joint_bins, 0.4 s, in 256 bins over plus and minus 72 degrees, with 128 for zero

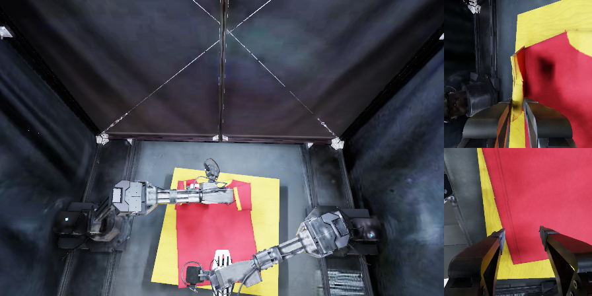R joints 21 27 -23 -2 88 23, -174 -22 150, 5 -4 -100, 100 -1 5, 40. L joints 8 34 -16 19 117 -76, 106 133 142, 19 73 -66, 1 -67 -74, 11. Camera -170 5 1137, 44 -1 -90, 2 -100 2

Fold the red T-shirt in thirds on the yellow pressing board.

130 128 136 129 117 123 162 128 125 127 127 126 128 162
